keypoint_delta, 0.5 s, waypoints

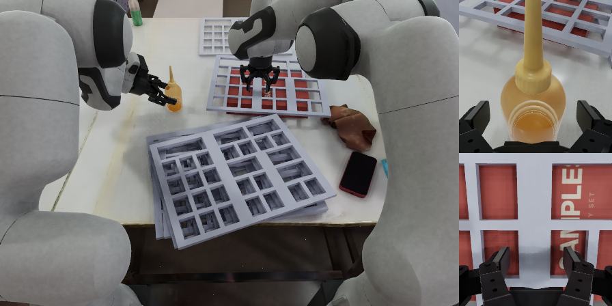R 109 648 887, 1 100 6, 100 -1 -7, 54. L -203 658 860, 76 58 30, 37 0 -93, 85. Camera 714, 1 75 66, 100 -1 0

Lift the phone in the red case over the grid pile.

R546459455470500502531500497 L451455466500499501504501493
